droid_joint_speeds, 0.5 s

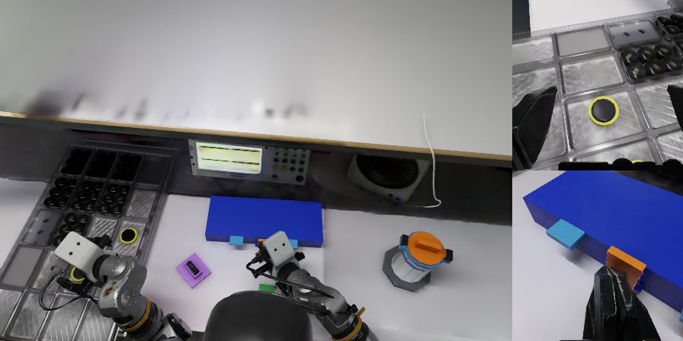R joints -25 -21 31 -26 41 52 -15, 306 21 47, 67 55 -49, 63 -78 -1, 0. L joints -31 14 53 -40 -42 86 73, 211 400 112, 23 85 -47, 96 -26 0, 81. Camera -23 10 820, 57 5 -82, 10 -99 1

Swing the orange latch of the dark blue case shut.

[0.19, -0.15, -0.64, -0.76, 0.70, 0.67, -0.29, 0.36, 0.00, 0.00, 0.00, 0.00, 0.00, 0.00, 0.00, 0.00]
